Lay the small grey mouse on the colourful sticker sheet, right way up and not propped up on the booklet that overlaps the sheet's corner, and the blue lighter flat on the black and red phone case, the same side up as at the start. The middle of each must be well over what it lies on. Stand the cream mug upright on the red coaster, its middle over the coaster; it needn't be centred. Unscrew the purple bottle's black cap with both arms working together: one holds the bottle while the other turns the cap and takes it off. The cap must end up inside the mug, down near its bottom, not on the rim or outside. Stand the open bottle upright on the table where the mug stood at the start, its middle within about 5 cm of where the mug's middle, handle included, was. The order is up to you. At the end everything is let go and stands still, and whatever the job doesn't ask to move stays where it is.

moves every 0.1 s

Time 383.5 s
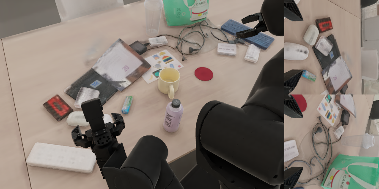C553 R606656464430560538547499588108e653646360 L458657343468558575592499540108e539645253

R492501495500497498460 L504503507499503500460
R484501491500494497460 L508506515498506500460
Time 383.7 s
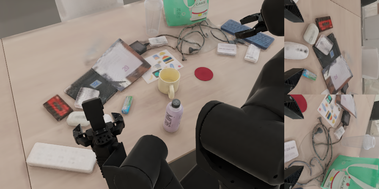C553 R604656463430561537545499589096e653645360 L459657344470559575593499538096e538645253

R466502481501487493460 L516511530497512500460
R453504473501482490460e522488516 L522515541496517500468
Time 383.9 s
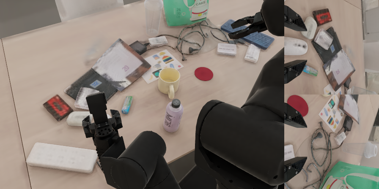C553 R597657459430564530537496593067e656644362 L463660351477561576596500529068e533644253

R443505466501478488466e523485526 L527518549495520500483
R442507464501477487476 L529519552495521499491
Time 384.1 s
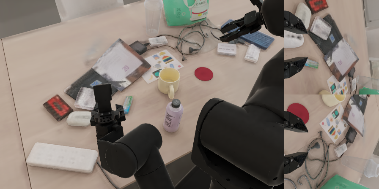C553 R586658453432570520522493597046e660641368 L468664360488563576599501515058e525644254

R439506464502476487488 L530521553495521499500
R439503465502476487500 L528523552495521500500
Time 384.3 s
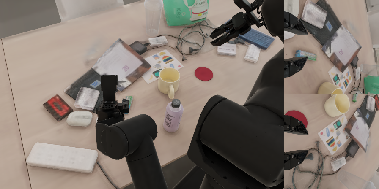C553 R574660446436576510506492599039e661638377 L474668371499566575600501501056e516643258

R439503465502476487500 L526528546495521500500
R439502466502476488500 L523531540495520500500
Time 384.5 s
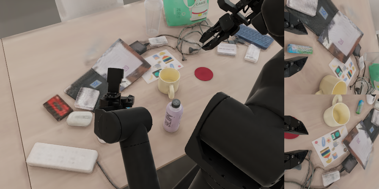C553 R562661439442582501489491599039e657635390 L479674379510569572599501486056e509642263

R440503467502476488500 L514528525496513500500
R440502469503477488500 L507523513498507500500
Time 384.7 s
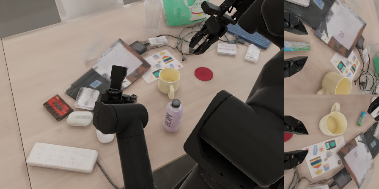C553 R550662432450586492472493596039e649631401 L482679384515570570598500478056e506642266

R440503470503477488500 L502513504499503500500
R440503470503477488500 L501505501
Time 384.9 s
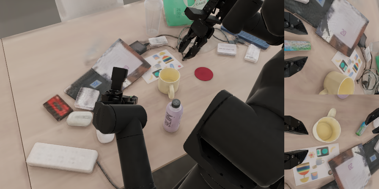C553 R539663425460591486457495590039e638627410 L482682384516571569597500477056e505642267

R442505471503478488500e431472533
R444507472503480489500e432471524
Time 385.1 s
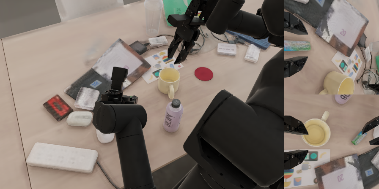C553 R528665419470594481443499582039e625622416 L482682384516571569597500477056e505642267

R462508484503487493500
R477510490501493497500
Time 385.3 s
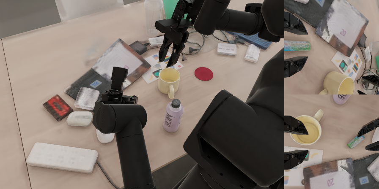C553 R521667416475595481437499577039e616619418 L482682385516571569597500477056e505642267

R491508497
R497503498e497496502
